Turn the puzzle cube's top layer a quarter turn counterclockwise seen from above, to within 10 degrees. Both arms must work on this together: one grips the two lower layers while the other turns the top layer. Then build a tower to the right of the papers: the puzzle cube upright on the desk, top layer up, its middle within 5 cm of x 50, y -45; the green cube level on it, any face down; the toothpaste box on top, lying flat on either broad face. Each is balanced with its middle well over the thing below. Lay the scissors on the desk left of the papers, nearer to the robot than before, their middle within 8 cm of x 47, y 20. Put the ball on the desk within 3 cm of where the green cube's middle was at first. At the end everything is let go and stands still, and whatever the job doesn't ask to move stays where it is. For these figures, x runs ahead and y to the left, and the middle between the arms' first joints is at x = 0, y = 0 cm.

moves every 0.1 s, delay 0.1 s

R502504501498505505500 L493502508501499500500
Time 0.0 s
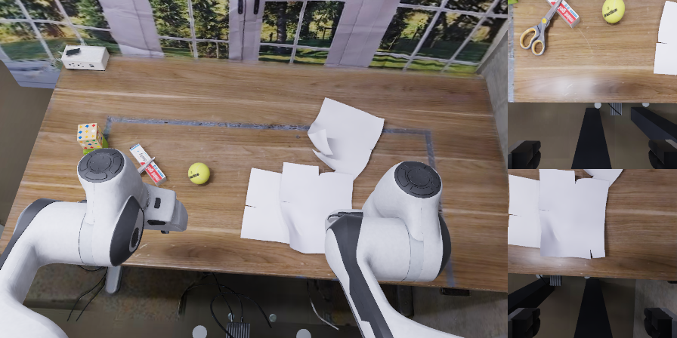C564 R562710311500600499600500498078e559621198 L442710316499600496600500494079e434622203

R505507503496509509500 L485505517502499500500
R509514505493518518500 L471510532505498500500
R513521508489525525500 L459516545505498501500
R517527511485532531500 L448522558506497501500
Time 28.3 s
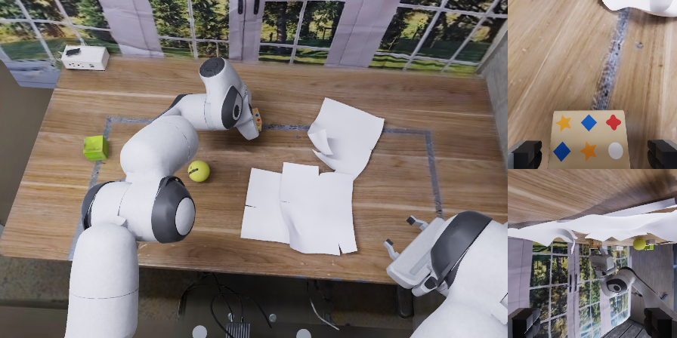C564 R593747328433500575425500433078e588636275 L499768424534594508525499403077e447678314

L502503505500500501494
L502503504500500501494
L501502503500500501487
L499502502500500501487
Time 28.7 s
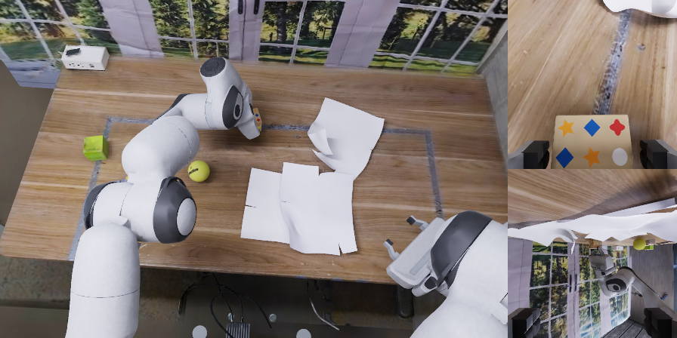C564 R593747328433500575425500433078e588636275 L500768425534594509525500403067e447679315

L498500501500500501494
L497501499499500501487
L498500499500500501487
L499500499500499501487
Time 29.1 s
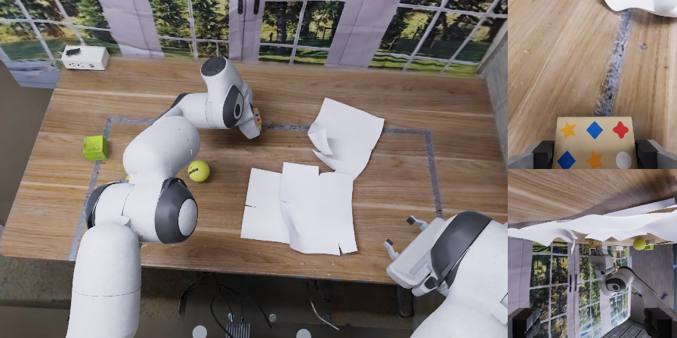C564 R593747328433500575425500433078e588636275 L500769426534594508525500403055e447681315

L499500499500499501494
L499500499500499500494
L499500499500499500494
L499500499500499500504
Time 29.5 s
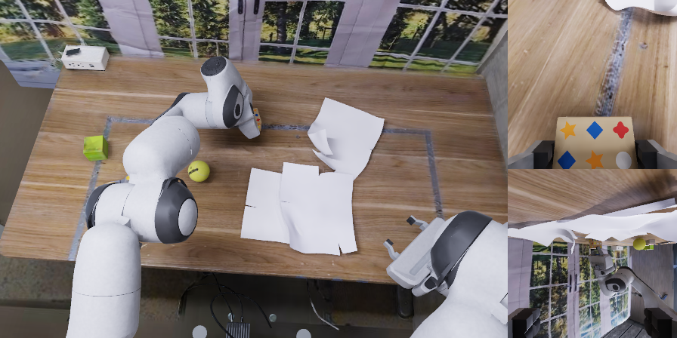C564 R593747328433500575425500433078e588636275 L500768426534594508525500403054e447681315

hold
hold
L500489499
L500478499
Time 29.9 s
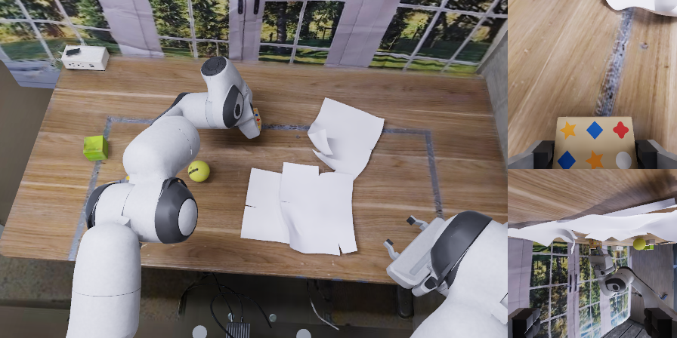C564 R593747328433500575425500433078e588636275 L500769426533594508525500403055e447680315

L500458499
L500438498
L504428492499502500500
L508425484498504500500
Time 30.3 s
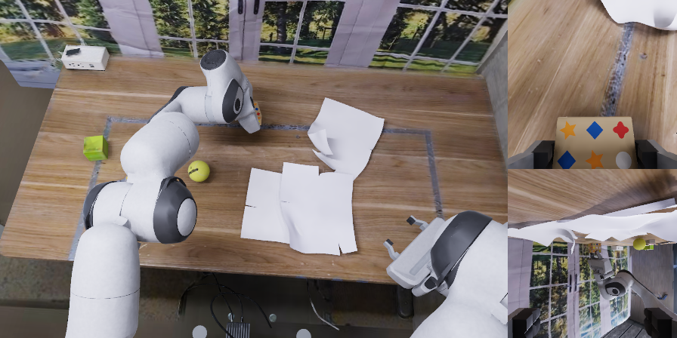C564 R593747328433500575425500433078e588636275 L500760427533594510526501404055e447677314

L517439472498508500500
L524455463497511500500
L537474450497516500500
L546487441498520500500
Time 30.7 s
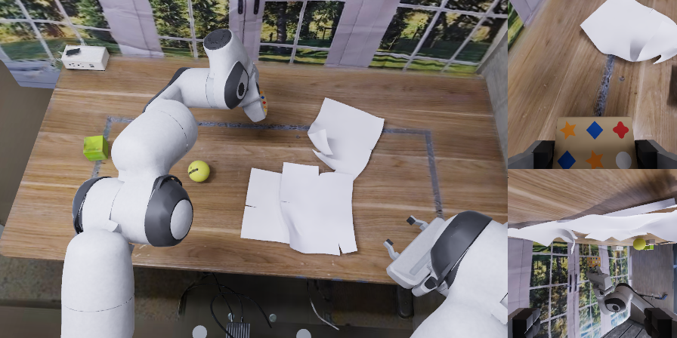C564 R593747328433500575425500433078e588636275 L506743423533594508521501402055e448666310

L554494434499524500500
L557496431500526500500
L558495431501527500500
L558493431502528499500
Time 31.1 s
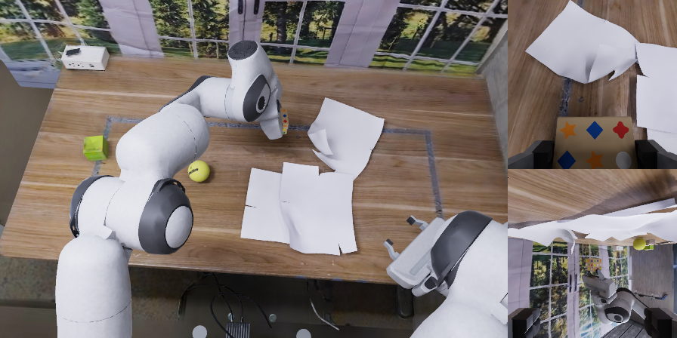C564 R593747328433500575425500433078e588636275 L522742406534594498501498400055e450658306

L557492432502528499500
L556492433502527499500
L556493434502527500500
L556493435502527500500
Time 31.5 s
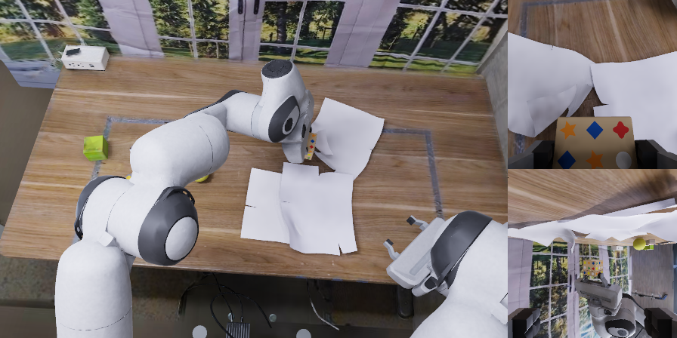C564 R593747328433500575425500433078e588636275 L540742386533594489476498403055e454654303

L556493435502527499500
L556493435502528499500
L555493436501528499500
L554492437501527500500
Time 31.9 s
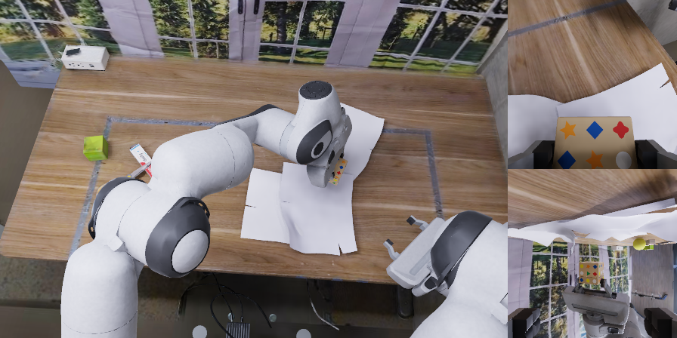C564 R593747328433500575425500433078e588636275 L558742367530594483453499412055e460652300

L549493444501525500500
L545494451501523499500
L535495463500519499500
L528495473499516498500
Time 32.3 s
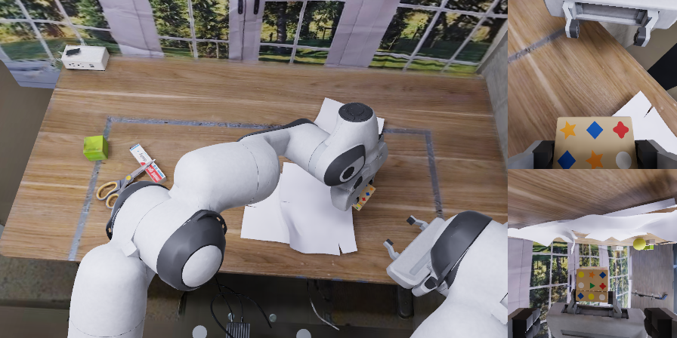C564 R593747328433500575425500433078e588636275 L573741349524594478435499424055e467652296

L520496484499512498500
L516497490499510498500
L512498495499508498500
L509498498498506498500
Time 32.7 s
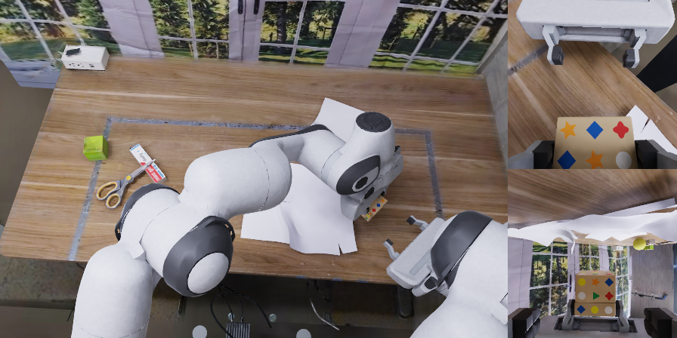C564 R593747328433500575425500433078e588636275 L577740343522595477429499430055e470652295

L508497499498505498500
L507497499498505498500
L507497499499505497500
L507497499499505497500
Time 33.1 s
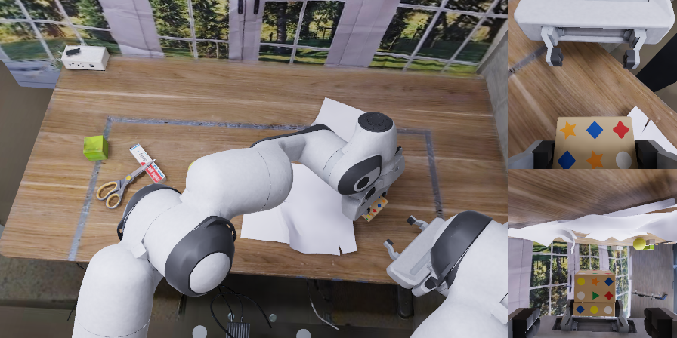C564 R593747328433500575425500433078e588636275 L578741342522595476428499431055e470653295

L506497499499503498500
L504498499
L502499500
hold
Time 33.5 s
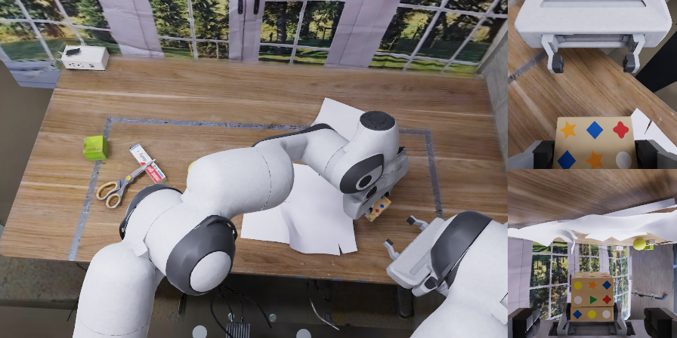C564 R593747328433500575425500433078e588636275 L579740342522594475425500433055e471654296

hold
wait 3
R496501506
R492503512500502500500
R488503518
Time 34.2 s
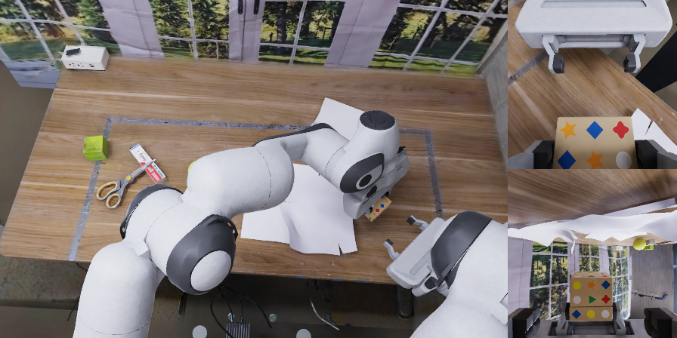C564 R592747328433500574426500433078e588636276 L580740342522594475425500434055e471654296

R485504522500503500500
R483504524499503500500
R483504524499503500500
R484503522499503500500
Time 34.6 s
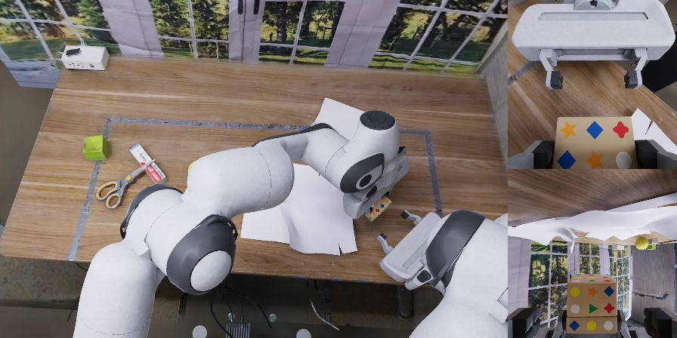C564 R589748332434499575425500434078e587636277 L580740342522594475425500434055e471654296

R485502521
R486502521
R487501521
R486501520
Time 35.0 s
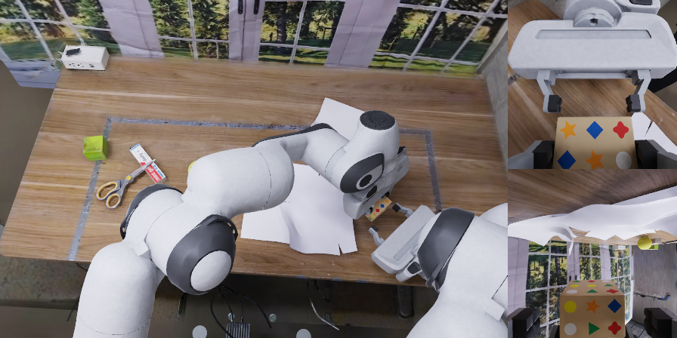C564 R584748338434499575425500434078e585636278 L580740342523594474425500434055e471654296

R486501518
R487501515
R489501513
R491500511
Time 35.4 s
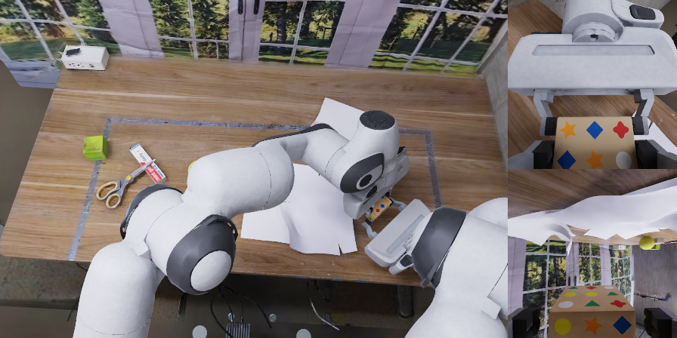C564 R581749341434499575425500434078e583636279 L580740342523594474425500433055e471654296

R493500510499503500500
R495500508499503500500
R497501506499503500500
R498501506499503500500
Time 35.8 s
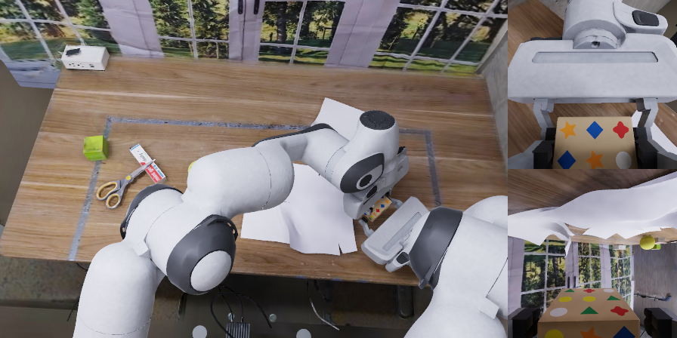C564 R579748343434499575425500434078e582636279 L580740342523594474425500433055e471654296

R499501505499503500500
R498501504499502500494
R498500502500501500494
R498500501500501500487
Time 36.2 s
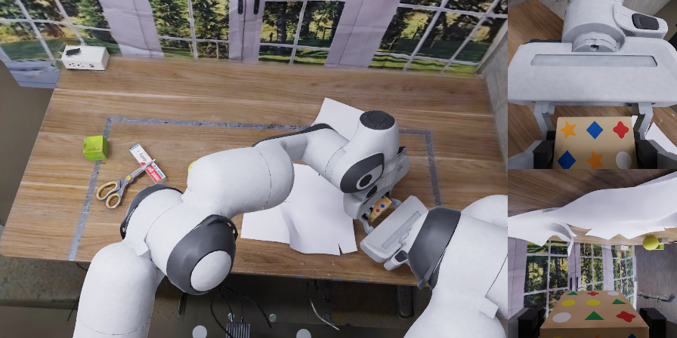C564 R579749344435500576424499435070e581636279 L580740342523594474425500433055e471654296

R499500499500501500487
R500500499500500500487
R501500498500500500487
R501500498500500500494
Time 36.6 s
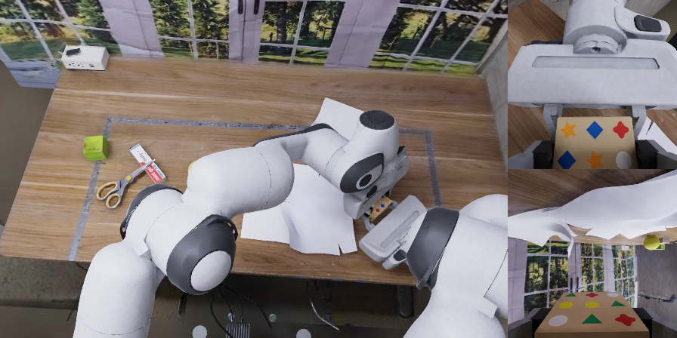C564 R578749345435500576424499435055e581636279 L580740342523594474426500433055e471654296

R501500498500500500494
R501500498500500500494
R501500498500500500504
hold
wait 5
